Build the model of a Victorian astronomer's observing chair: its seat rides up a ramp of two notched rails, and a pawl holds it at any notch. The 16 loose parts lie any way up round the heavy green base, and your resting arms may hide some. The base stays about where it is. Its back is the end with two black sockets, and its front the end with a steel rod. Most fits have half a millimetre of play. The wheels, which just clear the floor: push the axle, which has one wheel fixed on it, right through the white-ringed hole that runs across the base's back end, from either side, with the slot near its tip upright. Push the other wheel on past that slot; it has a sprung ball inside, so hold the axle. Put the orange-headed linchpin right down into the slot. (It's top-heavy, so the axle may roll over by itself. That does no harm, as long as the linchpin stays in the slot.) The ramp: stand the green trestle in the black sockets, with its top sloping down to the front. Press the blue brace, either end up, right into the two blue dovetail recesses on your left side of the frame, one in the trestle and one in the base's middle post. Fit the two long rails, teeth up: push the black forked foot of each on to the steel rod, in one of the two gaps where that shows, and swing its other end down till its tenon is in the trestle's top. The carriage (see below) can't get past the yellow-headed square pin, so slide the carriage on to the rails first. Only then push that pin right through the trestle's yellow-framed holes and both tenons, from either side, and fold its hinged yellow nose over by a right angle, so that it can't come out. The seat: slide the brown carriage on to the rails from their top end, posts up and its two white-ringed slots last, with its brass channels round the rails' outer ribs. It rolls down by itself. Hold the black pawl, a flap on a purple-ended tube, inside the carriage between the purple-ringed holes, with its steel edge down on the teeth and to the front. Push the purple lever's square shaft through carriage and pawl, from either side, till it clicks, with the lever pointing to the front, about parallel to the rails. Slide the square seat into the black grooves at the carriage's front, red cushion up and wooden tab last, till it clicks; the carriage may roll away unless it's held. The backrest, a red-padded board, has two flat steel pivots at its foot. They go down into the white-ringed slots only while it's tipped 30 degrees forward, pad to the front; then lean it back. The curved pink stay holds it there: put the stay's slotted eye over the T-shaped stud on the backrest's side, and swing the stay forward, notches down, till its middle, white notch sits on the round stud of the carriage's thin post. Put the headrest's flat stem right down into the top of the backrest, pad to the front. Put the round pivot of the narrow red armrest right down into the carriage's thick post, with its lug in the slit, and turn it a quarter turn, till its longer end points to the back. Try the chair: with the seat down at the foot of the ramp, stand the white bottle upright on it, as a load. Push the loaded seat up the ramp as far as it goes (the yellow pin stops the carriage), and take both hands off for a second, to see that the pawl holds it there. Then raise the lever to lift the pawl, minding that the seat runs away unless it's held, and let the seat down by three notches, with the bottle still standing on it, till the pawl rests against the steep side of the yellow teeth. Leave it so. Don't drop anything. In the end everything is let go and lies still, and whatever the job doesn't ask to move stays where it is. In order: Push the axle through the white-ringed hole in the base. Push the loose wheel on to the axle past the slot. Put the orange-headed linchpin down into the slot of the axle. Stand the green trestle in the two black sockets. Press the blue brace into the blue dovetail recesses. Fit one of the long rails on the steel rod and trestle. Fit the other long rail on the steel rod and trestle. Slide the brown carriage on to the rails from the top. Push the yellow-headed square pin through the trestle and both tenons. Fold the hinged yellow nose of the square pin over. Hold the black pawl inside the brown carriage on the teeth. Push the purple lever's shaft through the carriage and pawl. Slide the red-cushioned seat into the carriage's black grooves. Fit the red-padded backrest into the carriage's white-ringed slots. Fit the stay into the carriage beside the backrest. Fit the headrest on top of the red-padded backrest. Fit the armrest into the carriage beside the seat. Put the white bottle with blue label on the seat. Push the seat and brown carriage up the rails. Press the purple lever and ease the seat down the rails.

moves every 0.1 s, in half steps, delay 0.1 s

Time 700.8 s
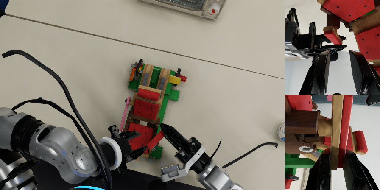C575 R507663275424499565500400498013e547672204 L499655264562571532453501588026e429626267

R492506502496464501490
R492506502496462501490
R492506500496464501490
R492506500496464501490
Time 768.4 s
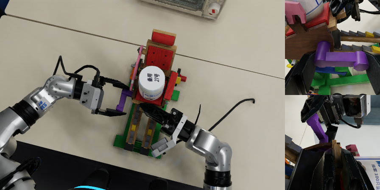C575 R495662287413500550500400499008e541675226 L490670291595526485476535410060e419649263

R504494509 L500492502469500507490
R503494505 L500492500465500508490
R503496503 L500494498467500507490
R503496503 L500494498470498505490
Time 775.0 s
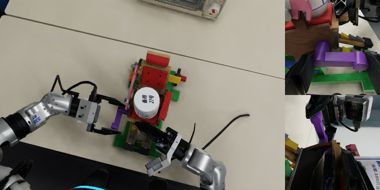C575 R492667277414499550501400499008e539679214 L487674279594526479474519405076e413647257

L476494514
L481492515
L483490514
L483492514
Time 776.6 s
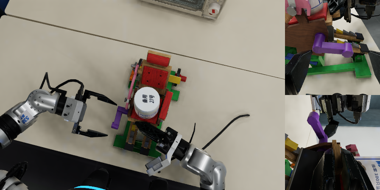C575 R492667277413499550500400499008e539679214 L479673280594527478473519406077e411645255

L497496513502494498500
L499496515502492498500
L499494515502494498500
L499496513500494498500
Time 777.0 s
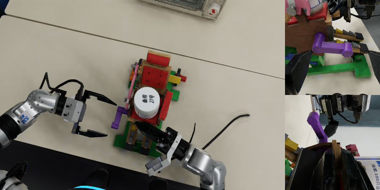C575 R492667276413499550500400499008e539679214 L479673280594527478473519406077e411645255

L499496513500494500500
L501496512500494498500
L499496513500494498500
L499496515502494498500
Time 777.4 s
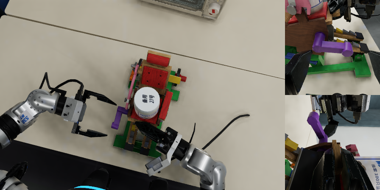C575 R492667276413499550500400499008e539679214 L479673280594527478472519406077e411645255

L499494513502494498500
L501496512500494498500
L501496512500494500500
L499496513500492500500
L499496513500492498500
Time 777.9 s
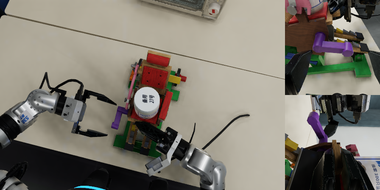C575 R492667276413499550500400499008e539679214 L478673280594527479473519406077e411645255

L501494512502494498500
L501496512
L501496512
L501496512
L500496510
R500502498 L501496512
R499502494 L499496513
R496506491 L499496513
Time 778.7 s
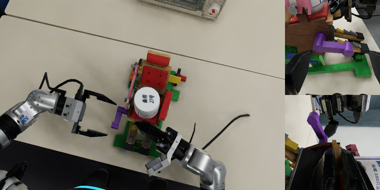C575 R492667276413499550500400499008e539679214 L479673280594527479473519406077e411645254

R495508487 L501496512
R495508489 L501496512
R496506491500498500493 L499496513
R497504495 L499496513
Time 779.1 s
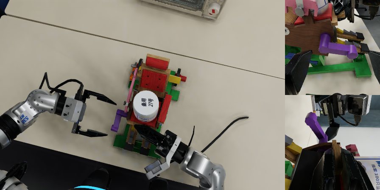C575 R492668275413499550500400499008e538680213 L479673280594527479473519406077e411645254

R497504497 L501496512
R497504497 L500496510
R497504497 L500496510
R497502497 L499496513
R497502497 L499496513
R497502497 L499496513
R497502497 L499496513
R497502497 L499496513
R498502498 L499496513
L499496513
L499496513
L500496510
L500496510
L500496510
L500496508
L502496508
L500496508
L500496508
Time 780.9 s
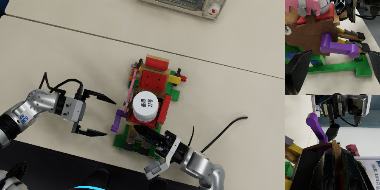C575 R491668274413499550501400499008e538680213 L478673280594527479474519405077e411645254

L500496508
L500496508
L500496508
L500496508
L500496508
L500496508
L500498508
L499498506
hold
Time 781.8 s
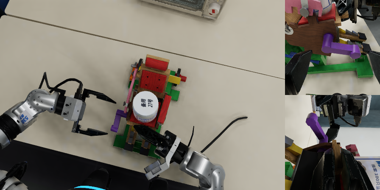C575 R491668274413499550501400499008e538680213 L478673281594526481475519405077e411645254

hold
hold
R500500500500500500520
R500500500500500500520
R500498500500500500514
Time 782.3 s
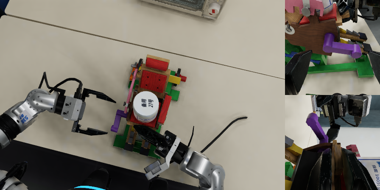C575 R491668274413499550501400499024e538680213 L478672281595526481475520405077e411645254

hold
hold
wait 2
R528496486 L492494512497496503500
R553494472 L483486524493490504500
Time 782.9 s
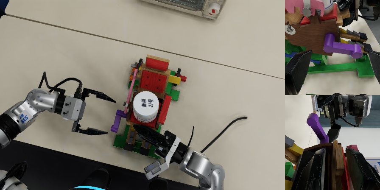C575 R492668274413500550500400500026e540679211 L478672282595526481476519405077e411645254

R572492463 L476482530489488505500
R576480483499512504500 L477484526487488505500
R580472500495520505500 L482486520485488505500
R570470511495522505500 L487490515487490505500
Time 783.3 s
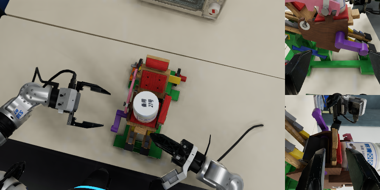C575 R505667269415501553500400501026e545675206 L475669286595528486482512402077e410643254

R571478525489528507540 L487488513487488505500
R574488537485534507540 L483484514485488505500
R558494532487528507540 L484488510489490505500
R562496531487530507522 L483488506486490503500
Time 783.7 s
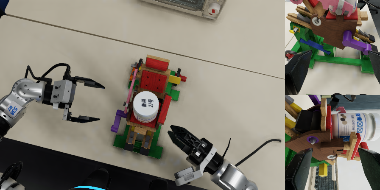C575 R515664274425502566504400508072e549671204 L472667290595530492490504401077e409640253

R573498531483534506510 L477486507484488504500
R561498525487528505500 L482486504488492501500
R564498522485528507500 L482486502488492501500
R575500524481532508500 L474484504486488501500
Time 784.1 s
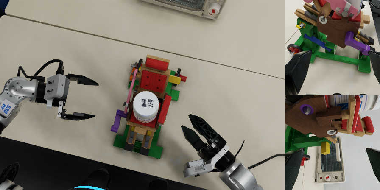C575 R524664278435506576509402515081e550669202 L469664291595531495496497400077e408638251

R563500517485526505500 L478488503488490501500
R567500514485528507500 L477486499488490501500
R577502513482532510500 L473484500485488499500
R591502512476536514500 L465480498484484500500
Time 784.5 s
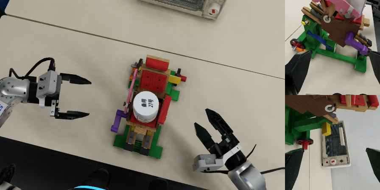C575 R535665281448512584518405525081e552666200 L464662292595531501504489401077e407635248

R594502509475536516500 L465480498481484498500
R593502502475536518500 L462478494483484498500
R592502498474536520500 L464478494483484496500
R586502491474534522500 L461480490483482496500
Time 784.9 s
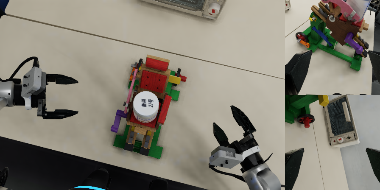C575 R549666282463522590534413535081e554662198 L457658291595531508515479403077e406632243

R583500487474532522500 L461482490480482494500
R576500483475530524500 L460482486480482494500
R571498480477528526500 L462486486480482494500
R564498475478526528500 L460486485480482494500
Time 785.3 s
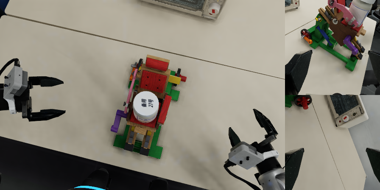C575 R561668279473532591553426542081e555658196 L450653290595528516525470408077e405628237

R559498472476526528500 L461486482480482492500
R551494470476522530500 L459486481480482492500
R544492469479520533500 L461486480480480492500
R536490469481518535500 L467490483484484493500
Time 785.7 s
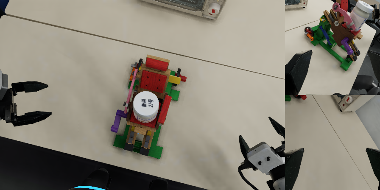C575 R568669275476541588571445545081e556655195 L443649287594526524533460414077e405625231

R530488469479516535500 L474494485486488493500
R522484468481514535500 L486502491491494496500
R516480470482512537500 L490506494492496500500
R507476470484510538500 L493508497494498501500e495514495
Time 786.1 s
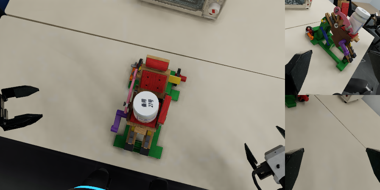C575 R570668269472547584584469545081e557651193 L441647285593524527535456418077e405624228

R501472469485506540500 L493508497e493516495
R493470471486504540500 L492516500495498503500
R489466472488502540500 L489524498489494507500
R483462471489500541500 L492514500495496503500
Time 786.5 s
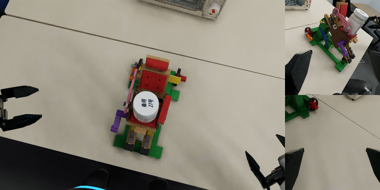C575 R567665264461546579589496546081e557648192 L441647285593523527535455418077e405626228

R481456471491498541500 L494512499
R477452472493496541500 L496510499
R474450475493496541500 L496510499
R486464483496498526500 L496510499e496514499
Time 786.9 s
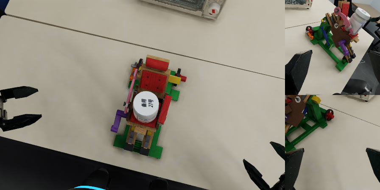C575 R562658259446539575584523548081e557645192 L441647285593524528536455418077e405626227

R489466486497498521500 L496508499e494516499
R489466486498496519500 L496516499493498506500
R489466486498496519500 L492524500489498507500
R491470488498498517500 L494516499495500503500
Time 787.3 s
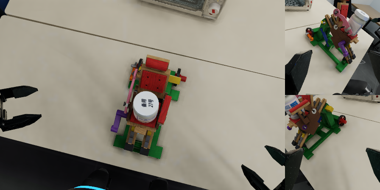C575 R558654257438532572578535551081e557644191 L441647285593524528536455418077e404628227

R496476491499500513500 L496512499
R496478493500500510500e499478494 L496510499
R498478492500500508500e499478494 L496510501
R499476494502498508500 L496510501
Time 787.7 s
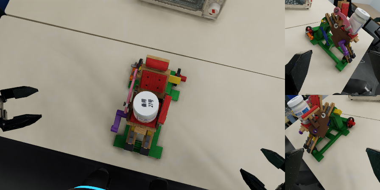C575 R556651255434529570574543552081e557642191 L441647285593523527535455418077e404628227

R499474496504500507500 L496510501
R501482496501500506500 L496510499
R503488497 L496510499e498512498
R506492499 L496508499e498512498
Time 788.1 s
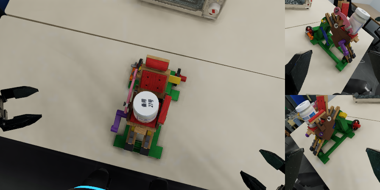C575 R555649254432525569571546554081e557641191 L441647285593523527535456417077e404628227

R506494501 L496512499495498503500
R506494501 L494518499493496504500
R508494500 L496510501495498503500
R508494500 L498508500
